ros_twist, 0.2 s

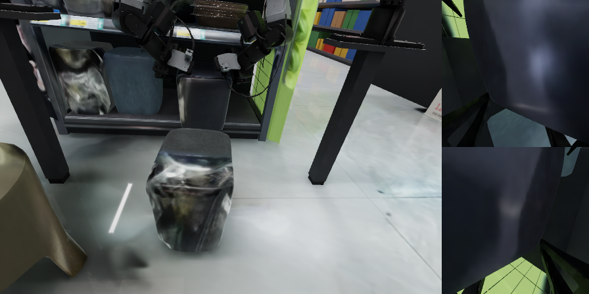R 294 -108 191, 66 43 -62, 51 34 79, 77. L 286 75 190, 66 -42 -61, -53 31 -79, 80. Camera -525 4 385, 84 -12 -53, -8 -99 9

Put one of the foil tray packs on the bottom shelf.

right_twist: {linear: {x: 0.024, y: -0.003, z: -0.001}, angular: {x: 0.01, y: 0.01, z: -0.04}}
right_gripper: {position: 0.076}
left_twist: {linear: {x: 0.026, y: 0.000, z: -0.001}, angular: {x: 0.00, y: 0.01, z: 0.04}}
left_gripper: {position: 0.079}
